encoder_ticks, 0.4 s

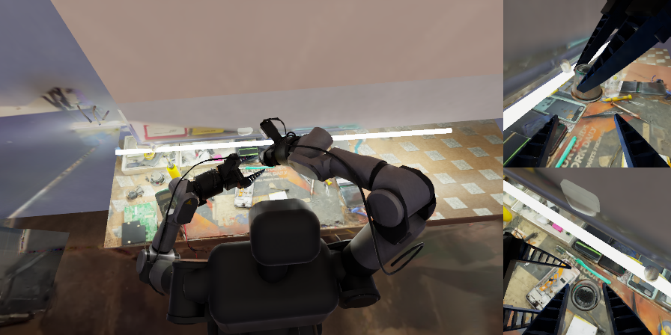R joints 5 -167 -31 -118 30 -22 101, 413 -39 214, 49 35 -80, 57 -82 0, 38. L joints -24 34 -4 -128 -99 -54 -66, 396 -2 173, 42 -90 -14, -90 -43 0, 61. Camera -122 40 1145, 46 -2 -89, -9 -100 -2
2103,146,1693,707,2392,1798,3193,38,1775,2440,2000,596,918,1432,1301,61

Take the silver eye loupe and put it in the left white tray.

2103,146,1693,707,2392,1798,3193,0,1720,2427,1975,605,872,1431,1247,61
